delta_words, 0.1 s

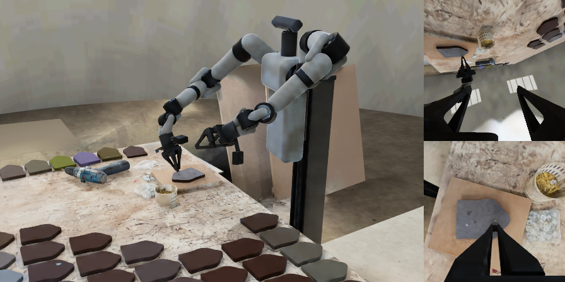R -135 760 1789, 33 86 -38, -76 1 -65, 9. L -21 585 1563, -78 55 28, -48 -26 -84, 90. Camera 824, 0 34 94, 100 0 0

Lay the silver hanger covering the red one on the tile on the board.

R up 4 near 4 tipaway 6 ccw 1 tipleft 7 close 4 L right 0 open 1
